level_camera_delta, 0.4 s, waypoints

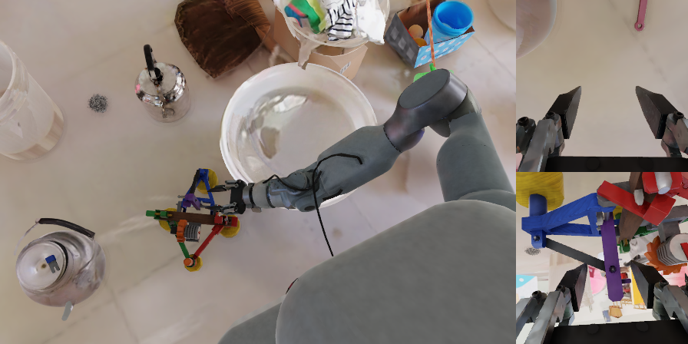R -137 1016 252, -87 50 4, -8 -6 -100, 49. L -683 982 -120, -27 96 4, -13 1 -99, 58. Camera 1198, 0 95 31, 100 0 0

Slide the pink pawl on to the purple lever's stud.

R500500501500499501501 L503541477499501501501
